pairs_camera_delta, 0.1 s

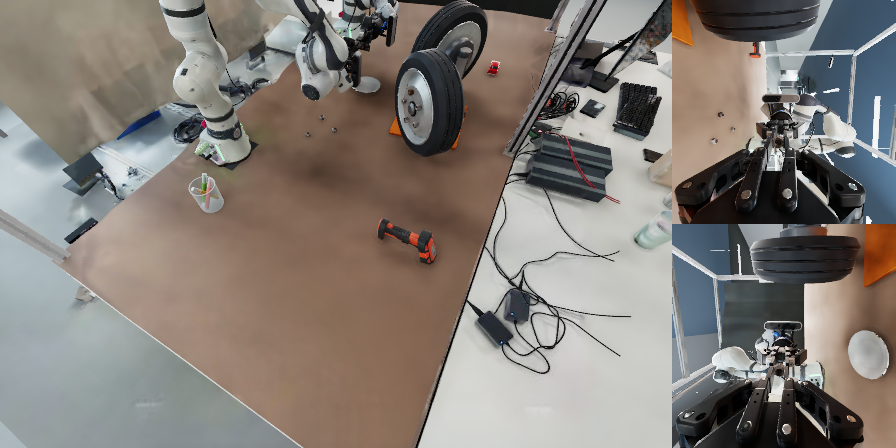R 79 -708 1203, 48 -74 48, 2 56 83, 20. L 94 -728 1215, -47 74 -49, -2 -56 -83, 23. Camera 863, -2 -56 -83

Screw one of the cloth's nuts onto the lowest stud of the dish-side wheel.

R: position x=+0 y=+0 z=+0 rotation rx=+0.1 ry=+0.1 rz=+0.0 grip=-19 | L: position x=-1 y=+4 z=+0 rotation rx=+0.0 ry=+0.3 rz=+0.3 grip=-23
